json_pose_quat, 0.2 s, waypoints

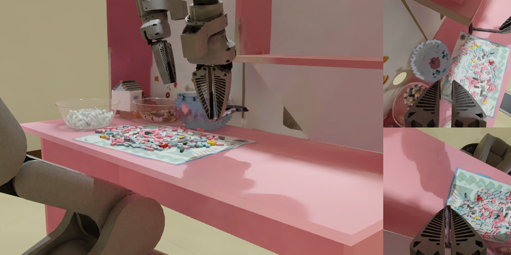R 452 -258 94, 20 7 -98, -39 92 -1, 12. L 567 40 146, 10 -22 -97, -89 -46 1, 33. Camera -276 -986 258, 66 73 -19, 74 -67 0
{"right": {"position": [0.452, -0.258, 0.094], "rotation": [0.105, -0.199, 0.974, 0.016], "gripper": 0.012}, "left": {"position": [0.567, 0.040, 0.146], "rotation": [0.067, 0.849, -0.514, 0.100], "gripper": 0.033}}

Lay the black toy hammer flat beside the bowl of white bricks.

{"right": {"position": [0.452, -0.225, 0.098], "rotation": [0.101, -0.266, 0.958, 0.020], "gripper": 0.000}, "left": {"position": [0.556, 0.040, 0.151], "rotation": [0.068, 0.799, -0.591, 0.092], "gripper": 0.034}}
